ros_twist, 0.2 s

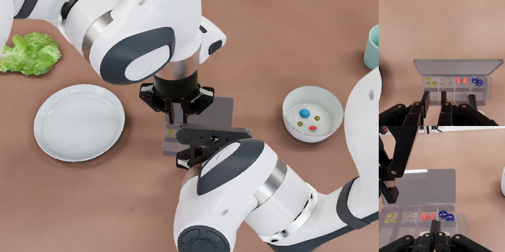R 446 -15 29, 79 -4 -62, -5 -100 0, 1. L 481 52 80, 0 0 -100, -5 -100 0, 21. Camera -3 -6 854, 51 4 -86, 5 -100 -2

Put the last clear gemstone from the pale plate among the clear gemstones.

right_twist: {linear: {x: 0.000, y: 0.000, z: 0.000}, angular: {x: 0.00, y: 0.00, z: 0.00}}
right_gripper: {position: 0.020}
left_twist: {linear: {x: 0.003, y: -0.001, z: -0.003}, angular: {x: 0.00, y: 0.00, z: 0.00}}
left_gripper: {position: 0.021}
